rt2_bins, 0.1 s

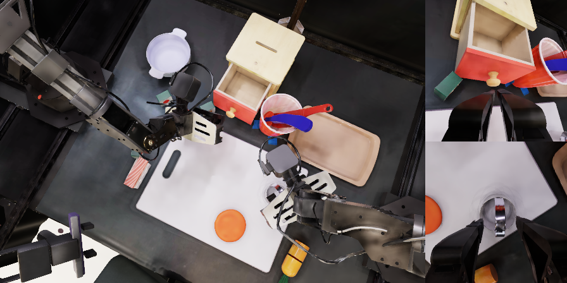R -25 -142 77, 14 20 -97, 83 -56 0, 40. L 79 58 85, 68 -43 -59, -10 -86 50, 2. Camera -118 -12 717, 21 10 -97, 42 -91 0

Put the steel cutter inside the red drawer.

0 128 128 127 128 128 128 64 128 128 128 128 128 128 247
